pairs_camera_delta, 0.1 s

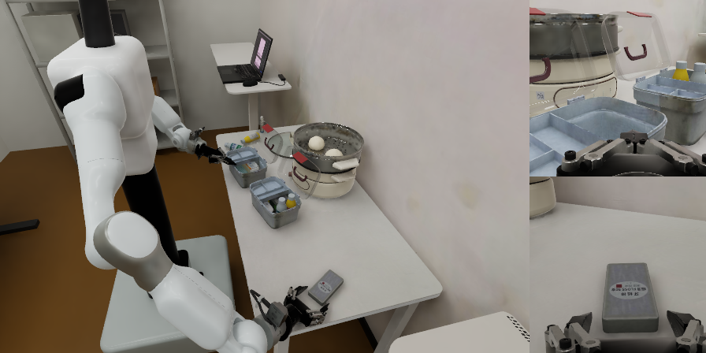R 157 361 870, 65 -6 76, 71 42 -57, 80. L -134 -56 1294, 89 40 -21, -42 55 -73, 0. Camera 822, 0 -80 -59

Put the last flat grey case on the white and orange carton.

R: position x=+2 y=+1 z=+2 rotation rx=+0.1 ry=+0.5 rz=+0.2 grip=-35
